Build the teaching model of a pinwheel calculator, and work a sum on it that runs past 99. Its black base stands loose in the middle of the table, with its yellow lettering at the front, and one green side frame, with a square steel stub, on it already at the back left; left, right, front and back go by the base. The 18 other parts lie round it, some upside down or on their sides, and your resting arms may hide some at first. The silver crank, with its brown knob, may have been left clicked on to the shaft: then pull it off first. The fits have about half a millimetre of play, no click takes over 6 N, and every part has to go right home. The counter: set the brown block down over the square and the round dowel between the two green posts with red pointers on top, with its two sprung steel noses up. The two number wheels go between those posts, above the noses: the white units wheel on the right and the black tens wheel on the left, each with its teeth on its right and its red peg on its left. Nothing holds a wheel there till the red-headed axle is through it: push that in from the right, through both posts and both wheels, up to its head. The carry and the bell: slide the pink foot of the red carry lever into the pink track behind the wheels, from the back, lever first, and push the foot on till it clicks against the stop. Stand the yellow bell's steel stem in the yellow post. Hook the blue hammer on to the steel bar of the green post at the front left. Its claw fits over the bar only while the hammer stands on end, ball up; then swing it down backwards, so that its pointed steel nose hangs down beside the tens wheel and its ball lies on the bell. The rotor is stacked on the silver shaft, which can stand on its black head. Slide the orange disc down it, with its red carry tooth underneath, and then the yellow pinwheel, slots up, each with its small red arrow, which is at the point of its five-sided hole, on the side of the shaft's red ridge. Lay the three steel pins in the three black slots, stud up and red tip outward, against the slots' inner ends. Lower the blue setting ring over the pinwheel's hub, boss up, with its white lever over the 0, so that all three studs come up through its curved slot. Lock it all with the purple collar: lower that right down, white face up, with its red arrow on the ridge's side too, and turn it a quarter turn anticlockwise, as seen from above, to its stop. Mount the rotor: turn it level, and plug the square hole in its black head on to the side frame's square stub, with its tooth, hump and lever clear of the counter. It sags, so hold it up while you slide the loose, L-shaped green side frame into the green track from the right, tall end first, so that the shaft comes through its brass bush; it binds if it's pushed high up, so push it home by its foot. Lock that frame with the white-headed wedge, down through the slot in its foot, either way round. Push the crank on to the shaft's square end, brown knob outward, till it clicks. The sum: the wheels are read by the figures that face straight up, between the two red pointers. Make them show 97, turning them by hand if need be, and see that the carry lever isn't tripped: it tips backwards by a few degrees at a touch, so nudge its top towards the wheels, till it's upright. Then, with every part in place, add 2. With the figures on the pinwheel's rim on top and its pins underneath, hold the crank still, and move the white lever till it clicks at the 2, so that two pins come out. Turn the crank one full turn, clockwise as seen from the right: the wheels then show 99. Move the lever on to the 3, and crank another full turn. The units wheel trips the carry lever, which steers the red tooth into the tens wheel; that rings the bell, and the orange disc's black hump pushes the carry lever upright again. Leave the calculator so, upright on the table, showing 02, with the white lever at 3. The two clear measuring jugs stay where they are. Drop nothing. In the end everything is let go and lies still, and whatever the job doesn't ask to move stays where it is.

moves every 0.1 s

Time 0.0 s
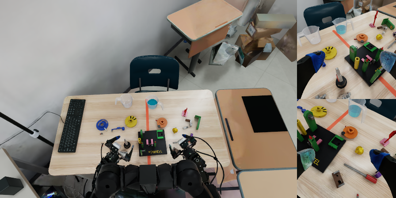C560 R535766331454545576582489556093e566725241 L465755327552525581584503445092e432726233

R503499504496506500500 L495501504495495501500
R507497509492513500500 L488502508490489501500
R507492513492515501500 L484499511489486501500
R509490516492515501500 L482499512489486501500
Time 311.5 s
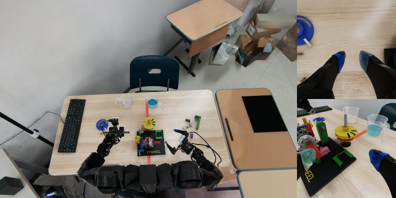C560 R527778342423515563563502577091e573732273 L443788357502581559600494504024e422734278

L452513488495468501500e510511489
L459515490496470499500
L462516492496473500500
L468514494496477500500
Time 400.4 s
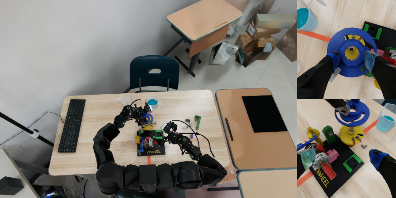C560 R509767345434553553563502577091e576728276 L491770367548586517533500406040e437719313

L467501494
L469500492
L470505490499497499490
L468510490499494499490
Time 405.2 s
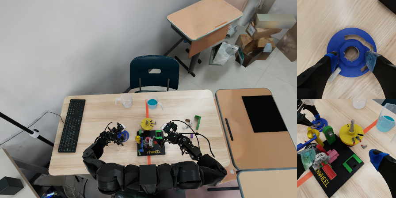C560 R509767345434553553563502577091e576728276 L450809352541585533566498425049e425729294

L500499501500499500512
hold
hold
hold
R506509511498501497460 L496492497
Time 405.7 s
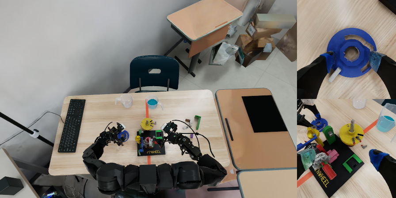C560 R509768346434554553563502577084e576728277 L450809352540585533566498425055e424729293

R511518522496503495460 L492486494
R514523527495504494460 L490481494
R509515516496502497460 L494487497
R508516516497502497460 L503481500502502498500
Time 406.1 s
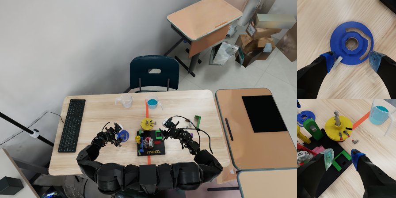C560 R514775355440560553566501575020e573730282 L447804349540586533566498425055e419725290

R509521521496502496471 L508473500502504498500
R512525526496502495489 L510465502503505497500
R509516517497502497500 L506476503502503498500
R502518514497502497500 L513477507503504497480
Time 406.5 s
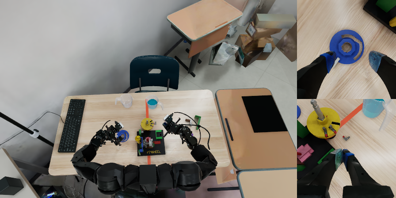C560 R517782363444565551569501573000e568732289 L450795349543584532563497422051e415722288

R497524517496502496500 L521474509503505497480
R495528520496502496500 L527468512504506496488
R499520514497502497500 L518476510503504497500
R493515505498501498500 L519480511503503498500
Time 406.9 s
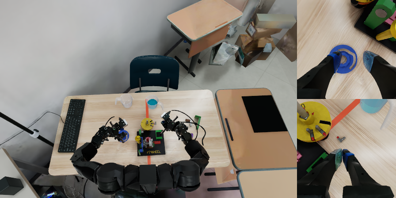C560 R516791369448570550570501571000e560734296 L457786351548582531558497419036e415720290

R487513502 L526481512502504498500
R481514500499500500500 L534476516503506496500
R488510501 L525481513503504497500
R496504501 L523486513503504497500
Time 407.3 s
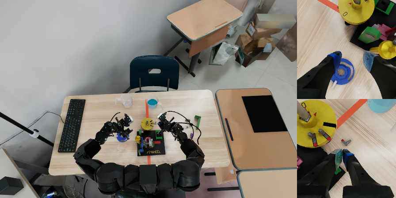C560 R510795369448571548570502572000e556736298 L468780356552580530553497415036e418721294

L529489514503505497500
L536487517504505497500
L524490512502504498500
L520499511502503498500
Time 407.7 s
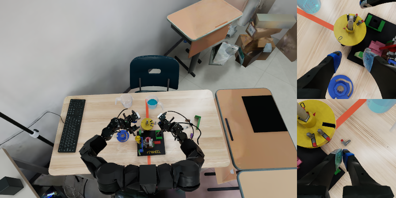C560 R510795369448571549570502571000e556736298 L479777360557577529548498412036e424723299

L517507511502502499500
L520508509501503498500
L517504507501503498500
L510505507
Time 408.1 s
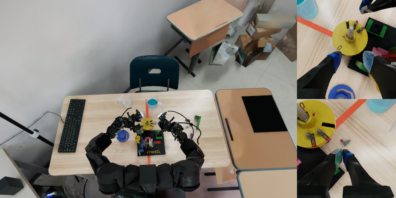C560 R511795369449571549570502571000e556736298 L485780363558576528545499411036e429725303

L507506506
L506506504
L505505504
L506504504
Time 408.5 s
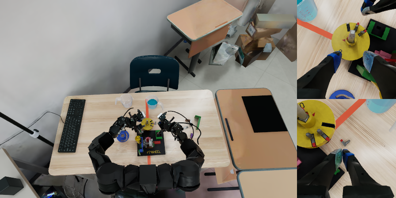C560 R511795369449571549570502571000e556736298 L487783364558576528545499411036e432726304

L505504503
L505504503
L504503503
L503501502
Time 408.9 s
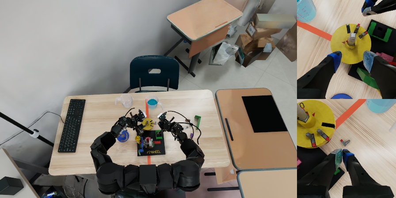C560 R511795369449571549570502571000e556736298 L489785365558576528545499411036e434727305

L501499501
L500498501
L500498501
L501498501
L501498501
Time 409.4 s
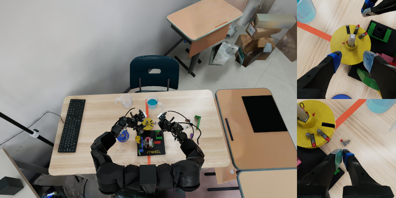C560 R511795369449571549570502571000e555736298 L489785365559576528545499411036e434727305

hold
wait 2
R496500499500501499500
R493500499
R492500498
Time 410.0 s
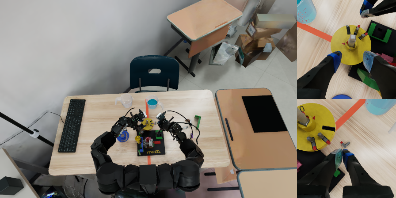C560 R510795370450571550571501570000e555736298 L489784365559576528545499411036e434727305

R494501498
R494501498
R494501497
R494501497
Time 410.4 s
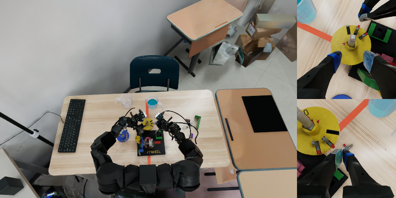C560 R507794370450570550571501570000e554736298 L489784365559576528545499411036e434727305

R497501498
R497501498
R497501498
R497501498
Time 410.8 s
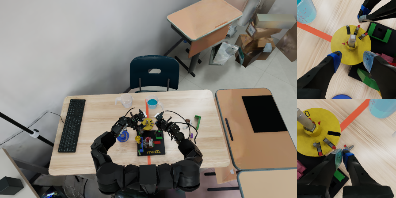C560 R506794370450570550571501570000e553736298 L489784365559576528545499411036e434727305

R498501498
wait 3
R499501499
R498502500
R497502499
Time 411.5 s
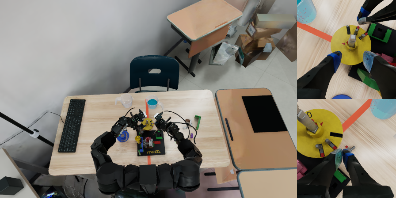C560 R505794370450571550571501571000e553737298 L489784365559576528545499411036e434727305

R498502499
R498501500
R497501499
R497501499
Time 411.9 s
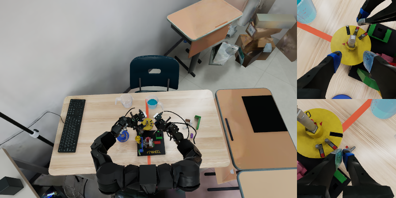C560 R505795370450571550571500570000e552737298 L489784365559576528545499411036e434727305

R497500499
R498500499
R498500499
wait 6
R504500500
R508500501
R513500501 L503505502
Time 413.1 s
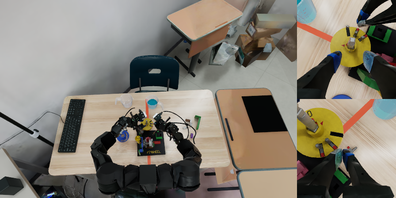C560 R504795369449571549570501571000e552737298 L489785366559576529545499411036e435727306

R517501502 L506509503
R515501503 L504508502
R511500502 L504507502
R509499502 L504508503
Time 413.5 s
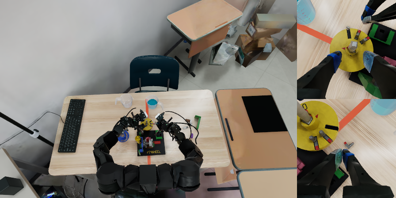C560 R508796369449571549570501572000e554736298 L491787367559576529545499411036e438728307

R511499502 L505508502
R508499502 L503504501
R506499502 L501504502
R504499502 L503505502
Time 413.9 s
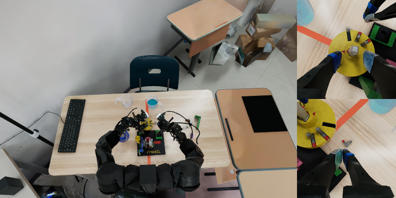C560 R509796369449571549570501572000e555736298 L492789367559576529545499411036e440728308

R504499502 L504507502
R504500502 L504506502
R504500502 L502504501
R504500501
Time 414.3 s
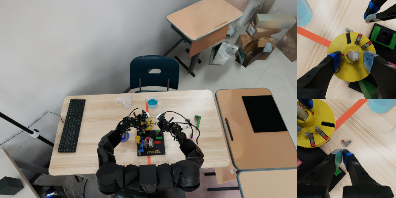C560 R510796369450571549570501571000e555736298 L494791368559576528545499411036e443728308

R502499501 L500501500500500501490
L500501500500500501490
L500501500500500500494
hold
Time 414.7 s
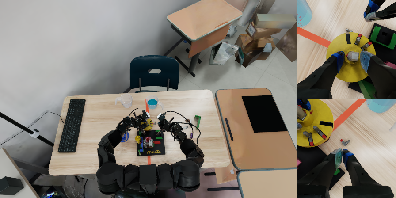C560 R510796369450571549570501571000e555736298 L494791368559576528545499411027e443728308

hold
hold
L500500500500500500484
L500500500500500500484
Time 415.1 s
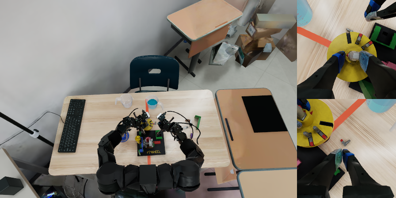C560 R510796369450571549570501571000e555736298 L494791368559576529545499411024e443728308

L500500500500500500488
L500500500500500500488
L500500500500500500488
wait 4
L499500500
L498499501
L494500502500499500490
L492500503
L490499505
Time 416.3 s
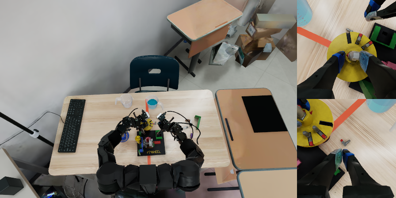C560 R510796369450571549570501571000e555736298 L494791368559575528545498411024e443728308

L486499507500498501490
L484499508
L485500507
L489500506
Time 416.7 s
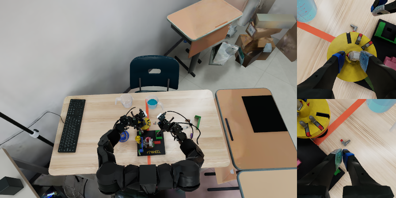C560 R510796369450571549570501571000e555736298 L489791370559576528545498411024e442727309

L491499504500498500490
L491499502
L490500502
L489500501
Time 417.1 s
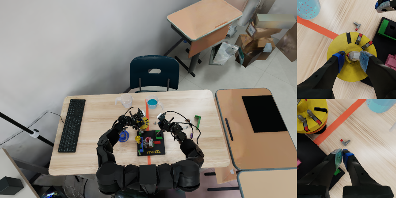C560 R510796369450571549570501571000e555736298 L487791371559576529546498411024e442727309

L489500501500498501490
L491500501
L495500501
L496500501
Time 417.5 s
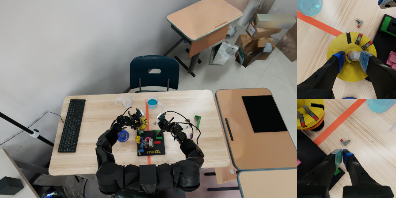C560 R510796369450571549570501571000e555736298 L485791371558576529547498412024e440727309

L497500500
L498500500
L497500500
L497500500
L497500501
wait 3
R499485498499508499533
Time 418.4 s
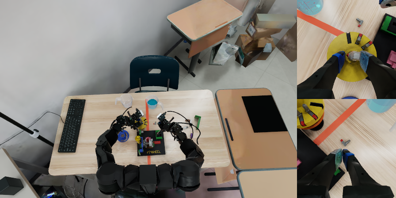C560 R511795369452572550572501569005e555736297 L484791371558576530547498412024e440727309

R498470497498516499533
R492469496499518500523
R492480494498518500505
R492496492497519500500
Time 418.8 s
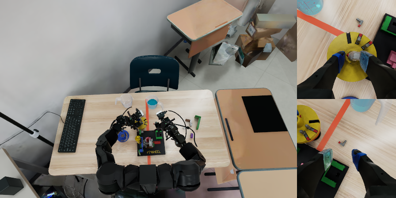C560 R510786369468574559588501547032e556738293 L484791371558576530547498412024e440727309

R490506492497518500500
R492522493496518499500
R495532495496518498500
R498526496497511499500
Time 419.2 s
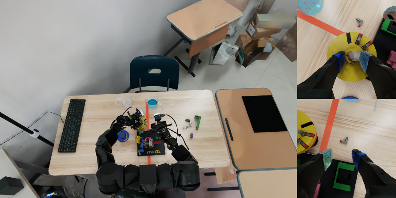C560 R507793368483576562597502524032e547742291 L484791371558576530547498412024e440727309

R498523501498506499500
R499521507499504499500
R498522506498504499500
R499511507
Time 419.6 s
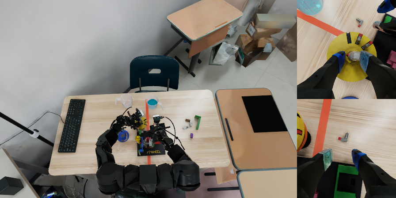C560 R507801368488578562598501518032e542742293 L484791371558576530547498412024e440727309

R499509505
R499509506
R497507507
R498506506
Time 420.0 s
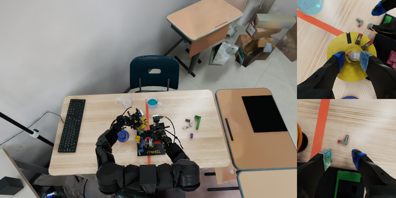C560 R506805371488578561598501518032e538741295 L484791371558576530547498412024e440727309

R499506505
R499506505
R498506504
R498504504
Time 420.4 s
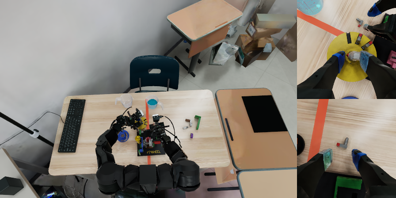C560 R506807372488578561598501518032e536740298 L484791371558576530547498412024e440727309

R499502502
hold
hold
hold
R498501503
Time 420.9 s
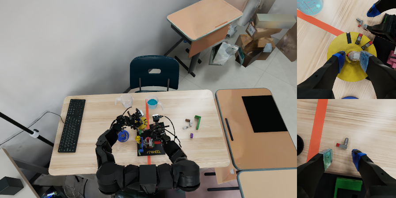C560 R506808373488578561598501518032e534740299 L484791371558576530547498412024e440727309

R497503505
R497504505
R499505504
R500505504
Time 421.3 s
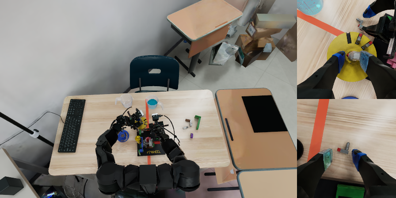C560 R505809375488578562598501518032e531738302 L484791371558576530547498412024e440727309

R500506504
R500504502
R501502499
hold
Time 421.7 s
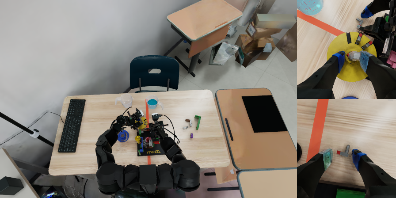C560 R505810376488578562598501518032e529736304 L484791371558576530547498412024e440727309

hold
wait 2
R501502499
R502504498
R502504497
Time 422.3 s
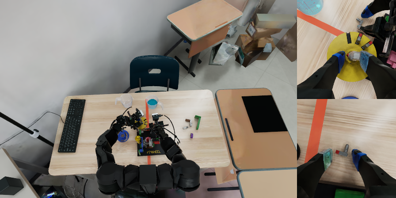C560 R505810376488578562598501518032e529736304 L484791371558576530547498412024e440727309

R501502498
hold
hold
R500501499500500500493
R500501499500500500493
